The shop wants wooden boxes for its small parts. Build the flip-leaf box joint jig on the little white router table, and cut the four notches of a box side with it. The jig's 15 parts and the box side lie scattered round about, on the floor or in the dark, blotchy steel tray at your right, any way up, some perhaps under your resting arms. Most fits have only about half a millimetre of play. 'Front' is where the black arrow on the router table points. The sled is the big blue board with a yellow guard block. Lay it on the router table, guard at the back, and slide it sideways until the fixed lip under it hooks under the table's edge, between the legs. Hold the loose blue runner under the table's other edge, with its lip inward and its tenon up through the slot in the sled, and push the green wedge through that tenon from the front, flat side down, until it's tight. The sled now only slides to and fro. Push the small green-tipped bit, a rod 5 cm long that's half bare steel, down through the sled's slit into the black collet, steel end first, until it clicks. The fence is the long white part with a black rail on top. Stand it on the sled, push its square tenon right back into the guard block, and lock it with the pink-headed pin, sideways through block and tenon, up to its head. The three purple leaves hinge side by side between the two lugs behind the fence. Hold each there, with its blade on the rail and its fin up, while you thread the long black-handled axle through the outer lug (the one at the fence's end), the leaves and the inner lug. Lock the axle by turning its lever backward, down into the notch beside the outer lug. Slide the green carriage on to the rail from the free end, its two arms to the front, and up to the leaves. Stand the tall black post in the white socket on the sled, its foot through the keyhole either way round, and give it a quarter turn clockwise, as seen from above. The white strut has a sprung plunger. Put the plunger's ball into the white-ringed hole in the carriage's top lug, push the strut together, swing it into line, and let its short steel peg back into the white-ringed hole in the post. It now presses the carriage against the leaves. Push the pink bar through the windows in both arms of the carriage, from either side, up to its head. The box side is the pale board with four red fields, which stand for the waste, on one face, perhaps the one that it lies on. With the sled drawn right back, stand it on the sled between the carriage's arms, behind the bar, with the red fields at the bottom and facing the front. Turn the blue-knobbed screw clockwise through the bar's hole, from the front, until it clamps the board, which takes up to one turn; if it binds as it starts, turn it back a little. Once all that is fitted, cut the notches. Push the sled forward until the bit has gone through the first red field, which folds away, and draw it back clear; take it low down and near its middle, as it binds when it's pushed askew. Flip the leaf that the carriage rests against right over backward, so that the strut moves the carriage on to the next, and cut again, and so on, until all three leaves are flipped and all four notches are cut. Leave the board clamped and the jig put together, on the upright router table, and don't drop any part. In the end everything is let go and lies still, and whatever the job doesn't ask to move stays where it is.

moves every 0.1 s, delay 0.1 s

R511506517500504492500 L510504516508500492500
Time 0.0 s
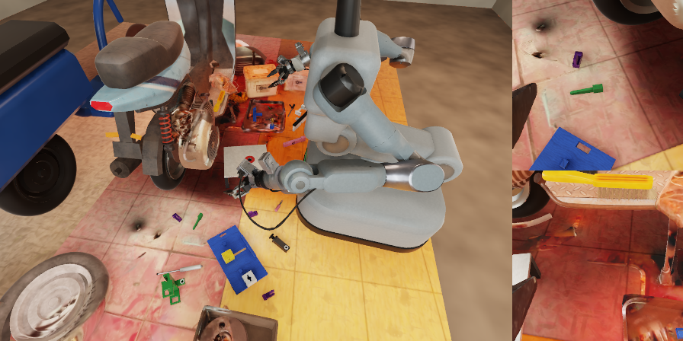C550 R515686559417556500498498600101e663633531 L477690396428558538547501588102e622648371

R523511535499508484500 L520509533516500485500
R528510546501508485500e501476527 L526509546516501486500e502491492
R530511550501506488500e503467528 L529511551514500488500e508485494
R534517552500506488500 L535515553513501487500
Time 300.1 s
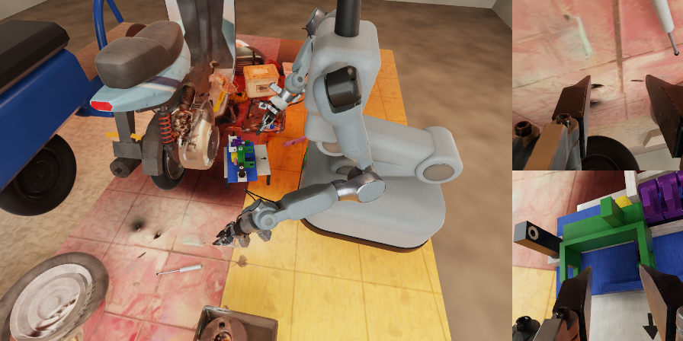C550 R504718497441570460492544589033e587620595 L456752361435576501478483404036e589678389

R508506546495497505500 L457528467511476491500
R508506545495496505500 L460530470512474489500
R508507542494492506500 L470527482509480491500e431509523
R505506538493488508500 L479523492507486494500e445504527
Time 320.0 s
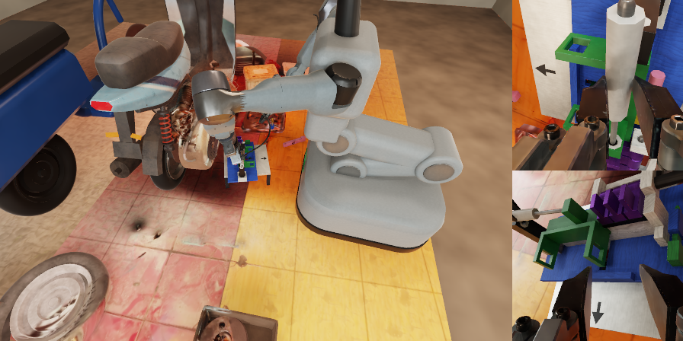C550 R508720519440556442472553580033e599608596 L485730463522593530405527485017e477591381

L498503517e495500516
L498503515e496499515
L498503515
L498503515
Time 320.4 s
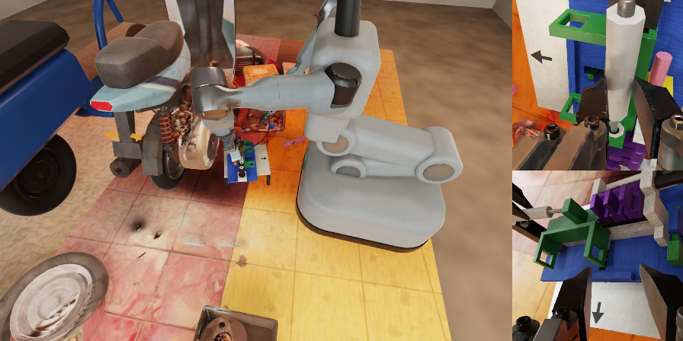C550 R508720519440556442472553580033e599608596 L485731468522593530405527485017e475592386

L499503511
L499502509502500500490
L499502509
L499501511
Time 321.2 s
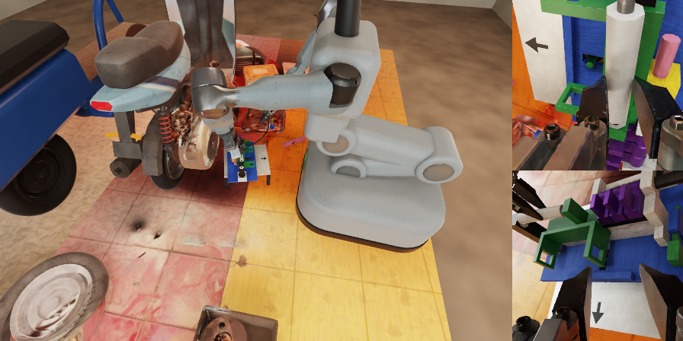C550 R508720519440556442472553580033e599608596 L485733473522593531405527485017e473594390

L499499507
L498498507
L498497507
L498497507
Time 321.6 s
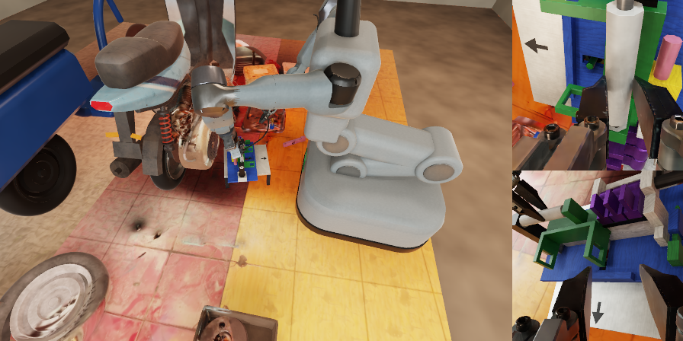C550 R508720519440556442472553580033e599608596 L485733473522593530405527485017e473594391

L498497507
L498497507
L498497507
L498497507
L498499507506501501490
L498500507510502502490
L498500507511502501490
L498499507510502501490
L498498507507501501490
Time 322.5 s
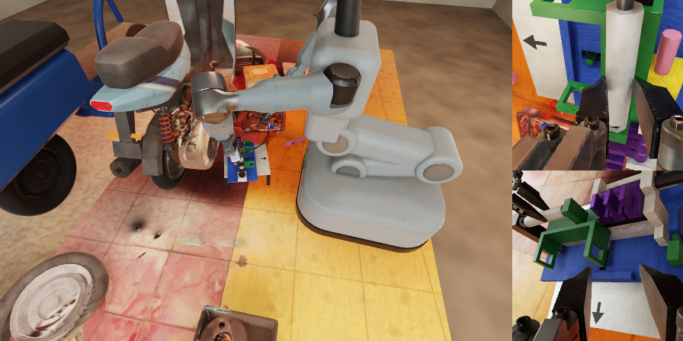C550 R508720519440556442472553580033e599608596 L484735473522589540404527492017e474596387

L499497507503500500490
L499496507
L499496507
L499496507
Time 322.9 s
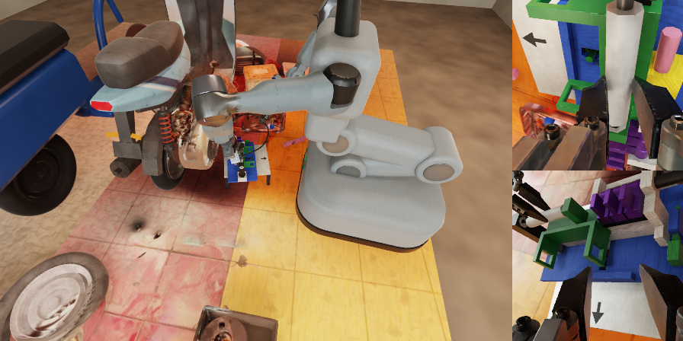C550 R508720519440556442472553580033e599608596 L484735473522589541404527492017e474597386

L499496507
L499496507
L499496507
L499496507
L500496507500499500490
L500496507
L499496507
L499496506
L499496505
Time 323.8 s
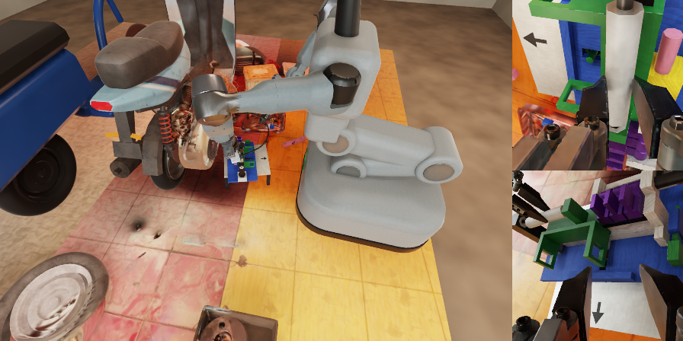C550 R508720519440556442472553580033e599608596 L484735473522589540404528491017e474596386

L499496504
L499496503
L499496503
L499496503
L499496503
L499496503
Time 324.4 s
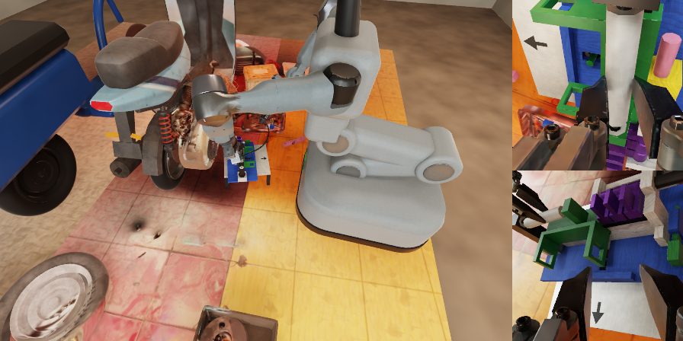C550 R508720519440556442472553580033e599608596 L484735472522589540404527491017e475596385

L499496502
L499496501
L500496499
L500497497
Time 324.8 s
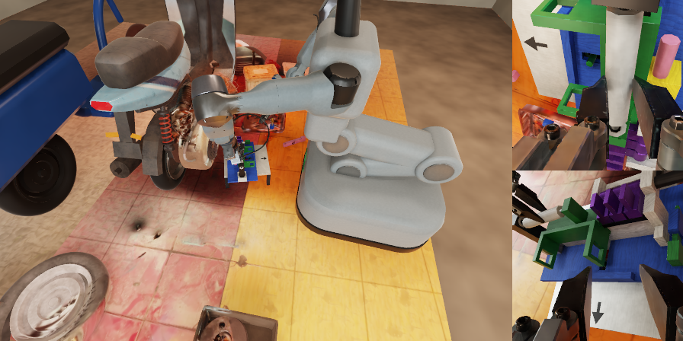C550 R508720519440556442472553580033e599608596 L484734471521589541404527491017e475596384

L500498498
L501498502
L500498503
L500498503
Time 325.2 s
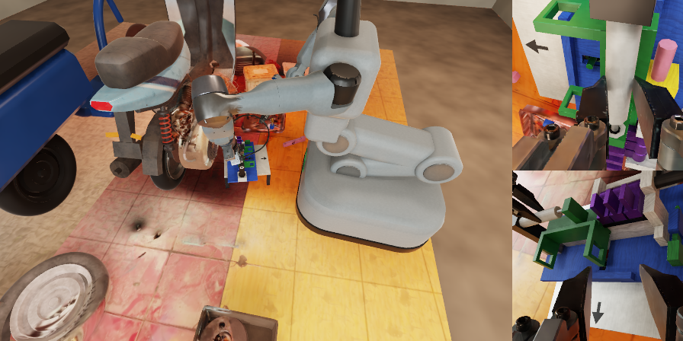C550 R508720519440556442472553580033e599608596 L484734470521589541404527491017e475596383

L500498503
L500498503
L500498503
L500498503
L500498503501500500514
L500498503501500500512
L500498503501500500510
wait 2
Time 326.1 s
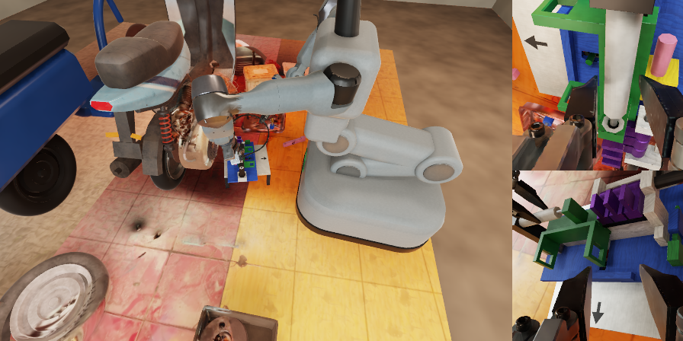C550 R508720519440556442472553580033e599607596 L484734471521588542404527491027e475595383

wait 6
R502501502497512495500 L499493496
R504502504493523490500 L497485493
R515503500491526488500 L492476487501500500500
R519504502491526488500 L491471484502500500500
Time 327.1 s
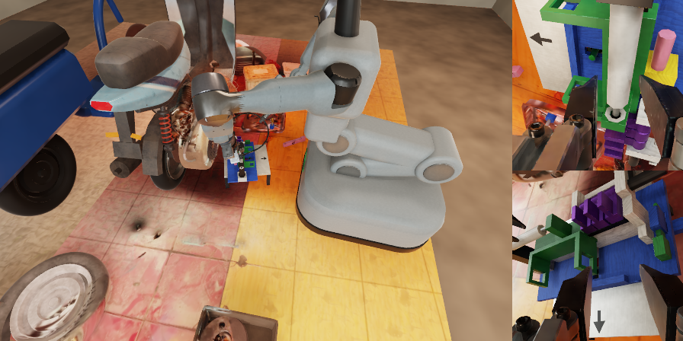C550 R508721522432559456501560580033e600607596 L483728469522588542404528492027e477591379

R525506504490526488500 L487473478504500500500
R527507507491527488500 L487477475506500499500
R532510509491527487500 L483484469506499499500e515486475
R534510509491526488500 L481488468506499499500e513488479
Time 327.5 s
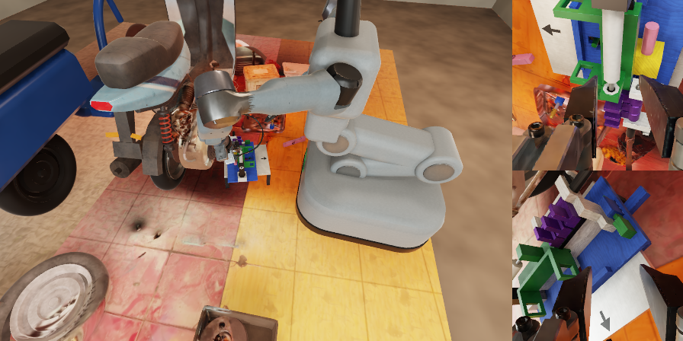C550 R518724526429567476542566562033e602606596 L479718459524584549405530495027e483585369

R537513511491526488500 L479492466505500500500
R538514512491527488500 L478494465505499500500
R539515513491527488500 L478496466505499499500
R540515513491526489500 L477498465505499499500
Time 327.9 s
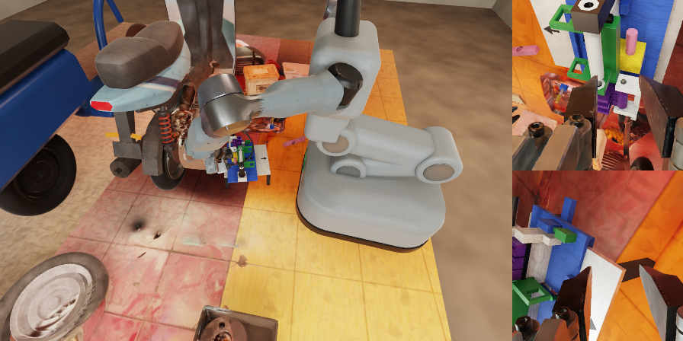C550 R533731533436577495572562530033e602607595 L472714447526578556405532498027e487584361

R541516514492526489500 L478500467508499499500
R541517514492526488500 L480502467510499498500
R535514515493524490500 L487504478505499499500e501509496
R520509508495515494500 L492504491e499501502
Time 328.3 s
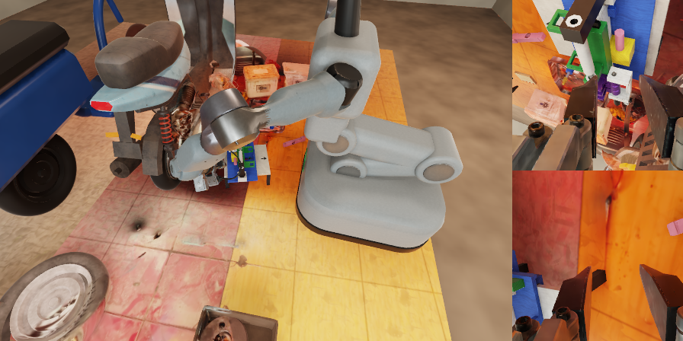C550 R548737539448585506585552497033e605609595 L465714435527571565406535501027e490587356

R530514514493522491500e567502478
R543521522491531487500e596505460
R555526534490540483500e614506443
R566530551491548479500e625507426
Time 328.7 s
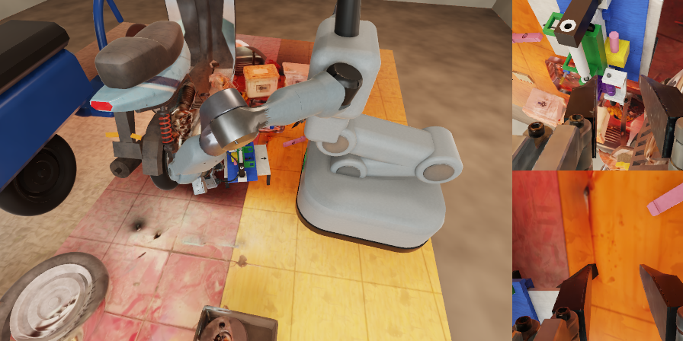C550 R550741532454589503587545479033e619615587 L465714436527571565406534502027e490588356

R576532565492552475500e626508412
R576531571493553474500e612514405
R571529564493551476500e585523407
R548524545493543481500e552543409
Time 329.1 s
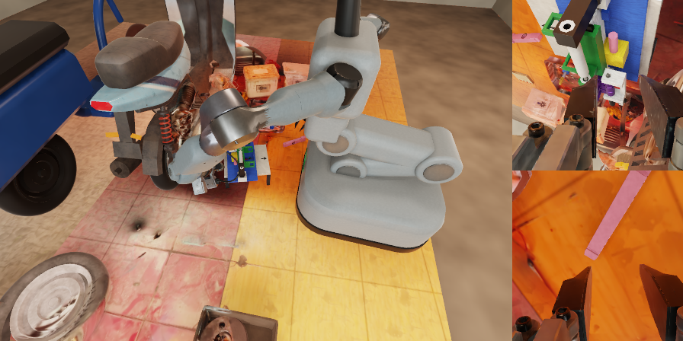C550 R571753546485599508568516428033e646627562 L465714436527571565406534502027e490588356

R520521520493532487500
R502518509495523492500
R499518504495519495500e486557430
R497518503497510498500
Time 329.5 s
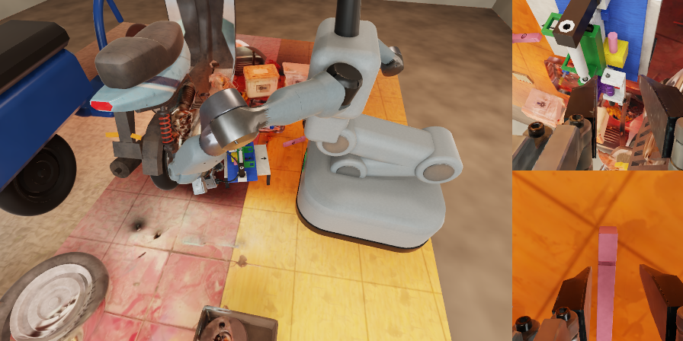C550 R578761551502600501540500408033e656646529 L465714435527571565406534502027e490588356

R498517503500503500500
R501510502e495509486
R501504498e497506488
hold
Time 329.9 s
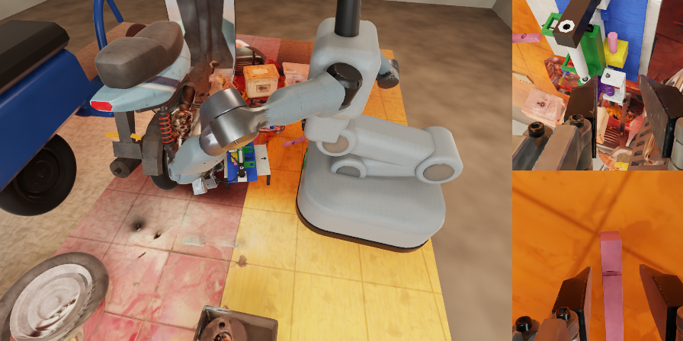C550 R577765551503600501537500407033e653653522 L465714435527571565406534502027e490588356

R499500502
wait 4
R499499500500487500500
R498499499499473500500
R498498496499468499500e502491524
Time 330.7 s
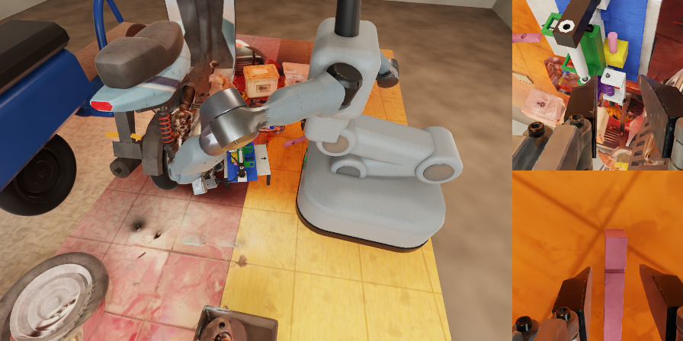C550 R576765552502600502554500416033e653652525 L465714435527571565406534502027e490588356

R496497494499468499500e500493520
R491496492499469499500
R490495494499469499500
R488494491499468500500
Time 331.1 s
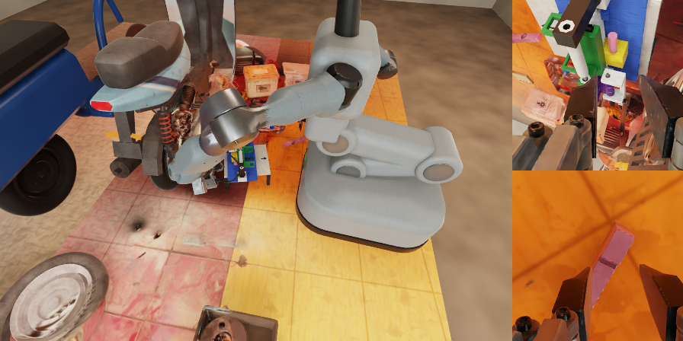C550 R574764551503600502586498449033e652648538 L465714435527571565406534502027e490588356

R487494492499468500500
R485494490499468500500
R484494491499468500500
R484494489499468499500
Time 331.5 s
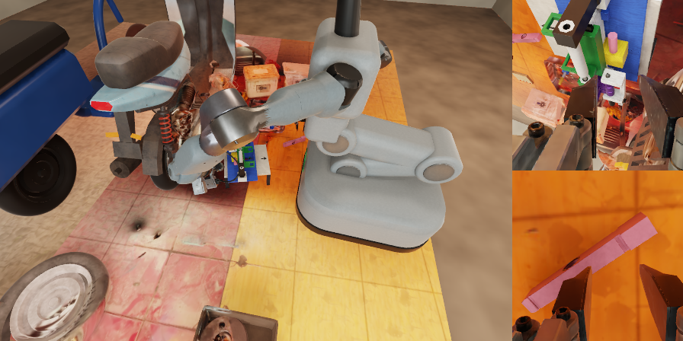C550 R568762548502600502600498494033e646644553 L465714435527571565406534502027e490588356

R484493490499468499500
R483493489499469499500
R483494490499469499500
R483495489499468500500
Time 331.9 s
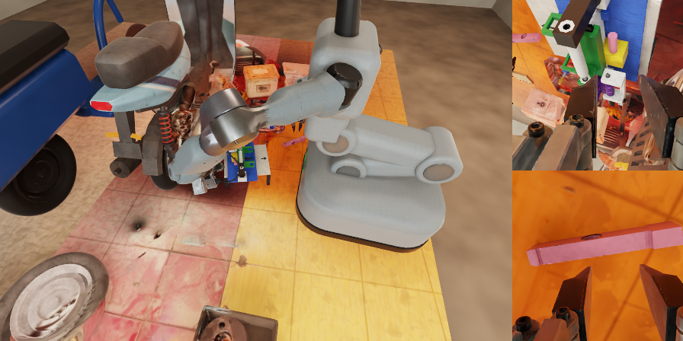C550 R561759545503600503590496544033e636642566 L465714435527571565406534502027e490588356

R483495490499468500500
R484496489498468499500
R483497490499469499500e470497523
R485499491499469499500e468496523
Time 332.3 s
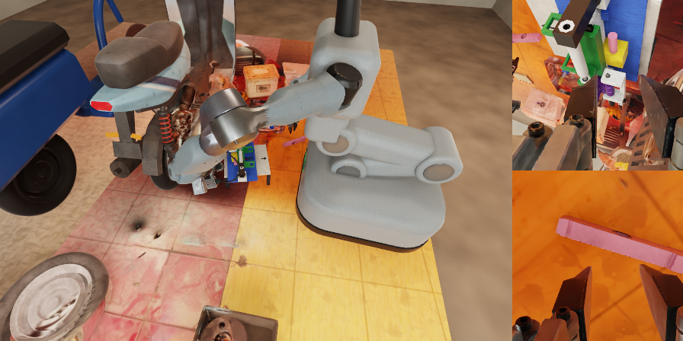C550 R555758542503600503565496576033e628642573 L465714435527571565406534502027e490588356

R486500492499468499500
R488501494499469499500
R490502493499469499500e469494518
R492504495500469498500e457485526
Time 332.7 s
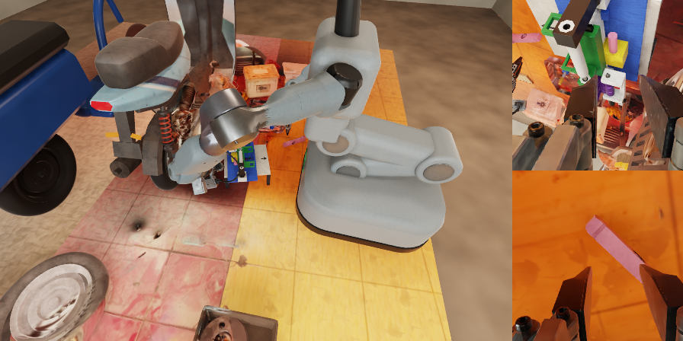C550 R549758539502600503523497597033e615640581 L465714435527571565406534502027e490588356

R494506497500468498500
R495508497499468498500
R498509500500468498500
R500511502500474498500e448481513
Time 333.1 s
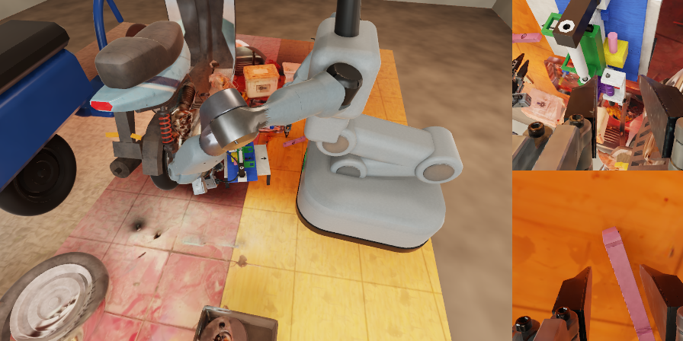C550 R546761537502600503478497598033e595633590 L465714435527571565406534502027e490588356

R502513504500481498500e462489506
R502516504501491499500
R503517502
R503511500
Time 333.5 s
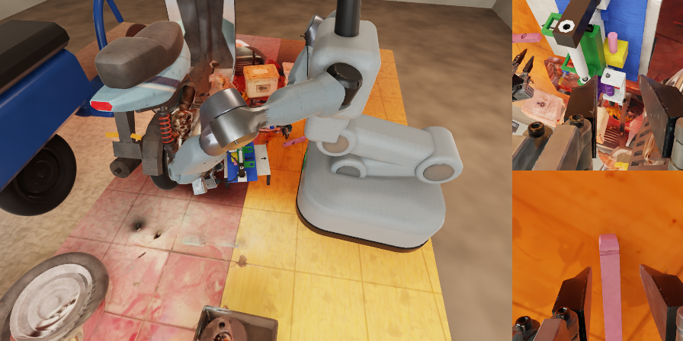C550 R546766539503600504462497593033e583630592 L465714435527571565406534502027e490588356

R503504499e492498500
R502501498e493497501
hold
R502501499
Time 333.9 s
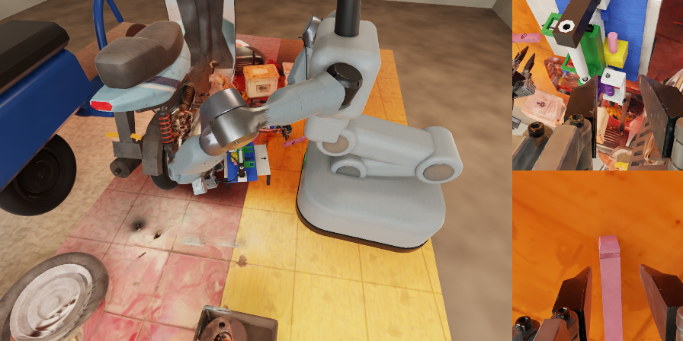C550 R547767539503600504463497593033e581630592 L465714435527571565406534502027e490588356

R502501499
hold
Re487493502
Re473487502
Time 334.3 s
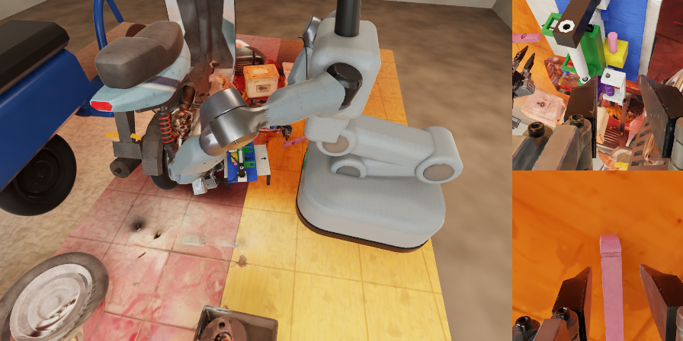C550 R547767538503600504463498593033e579629592 L465714435527571565406534502027e490588356

R499500502e467484501
R500499503e465483500
R498499503e462482498
R495498504e458481496
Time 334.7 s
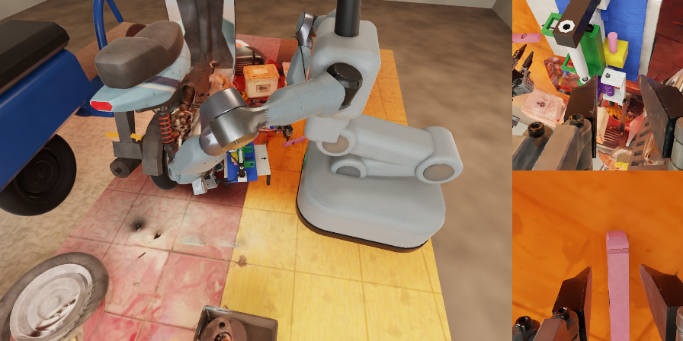C550 R548768537504600503462498593033e568625592 L465714435527571565406534502027e490588356

R497498506e456479494
R499498508e455479491
R499498508
R499498509
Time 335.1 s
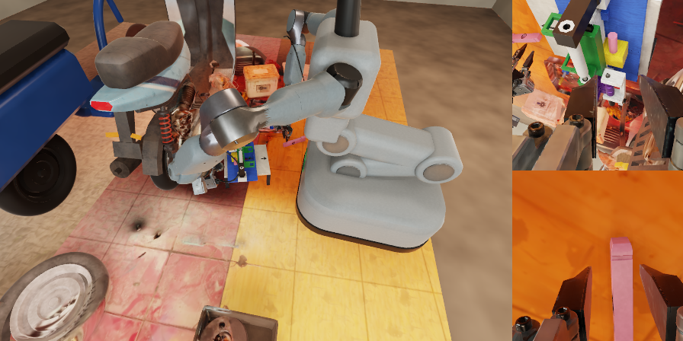C550 R547768537503600503462498592033e558621590 L465714435527571565406534502027e490588356

R500499507
R500499504
R500500503
hold
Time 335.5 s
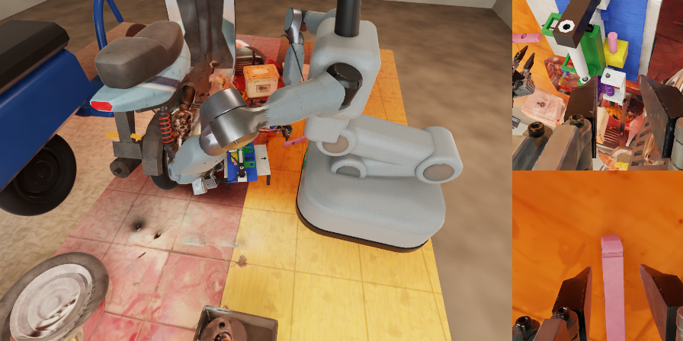C550 R547767538503600504462497593033e555620590 L465714435527571565406534502027e490588356

hold
hold
hold
R502511501501499499500
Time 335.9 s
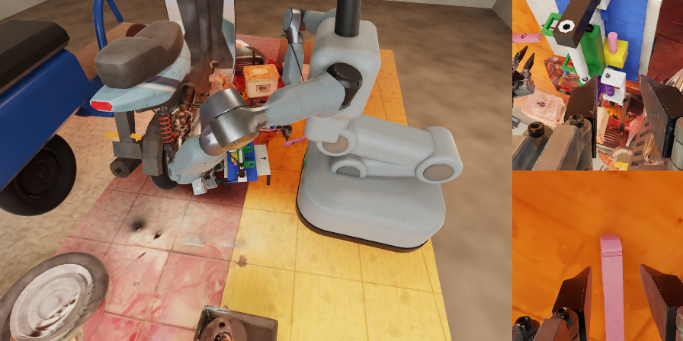C550 R547767538503600504462497593033e553620589 L465714435527571565406534502027e490588356

R503520502502499498500
R504521503502500497500
R501516502
R499513502
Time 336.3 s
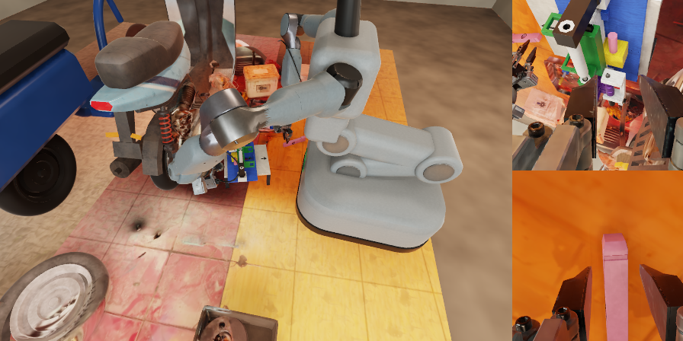C550 R549775539506600506462497592033e550624587 L465714435527571565406534502027e490588356

R500511501
R499510501
R499508501
R499507501
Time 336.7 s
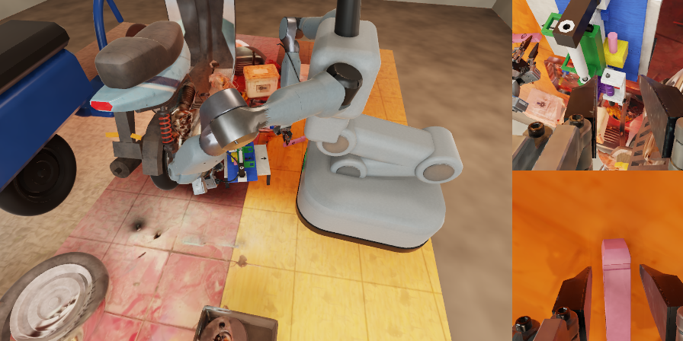C550 R549778539507600506462497592033e549627585 L465714435527571565406534502027e490588356

R499506501
R499507500
R499507500
R499504500
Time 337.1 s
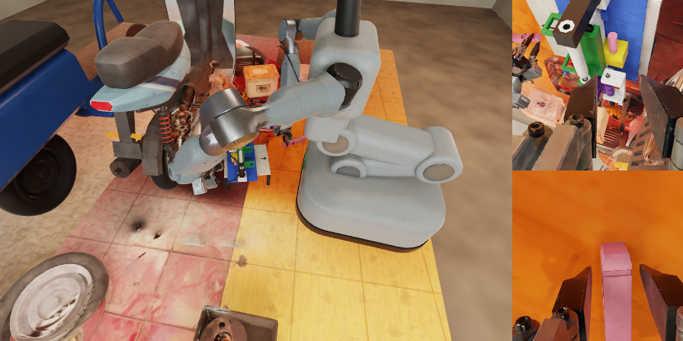C550 R549781539507600506462497592033e548629584 L465714435527571565406534502027e490588356

R499502500
hold
hold
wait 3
R499500500500500500467
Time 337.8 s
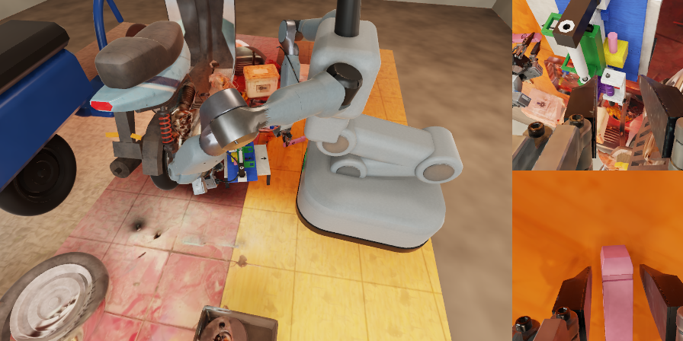C550 R549781539506600506462497592033e548629584 L465714435527571565406534502027e490588356

R499500500500500500467
R500500500500500500478
R500500500500500500483
R500500500500500500483
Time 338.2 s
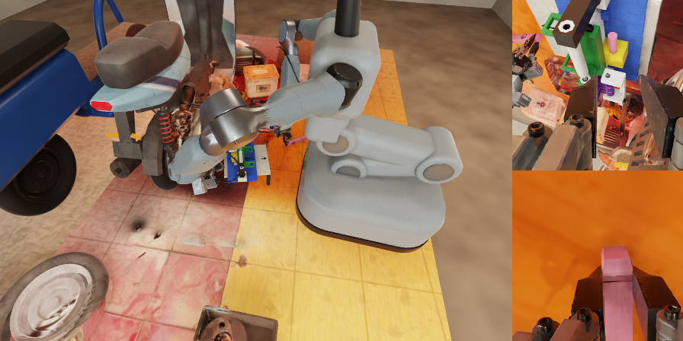C550 R549781539506600506462497592018e549628585 L465714435527571565406534502027e489589357

R500500500500500500483
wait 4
R500486500 L509506513503499498500
R500472500 L519512525506499496500
R499463500500509500490 L527516531505500496500
R498461498500519500490 L527516533504500496500
R486462498500525502490 L527514534506499496500
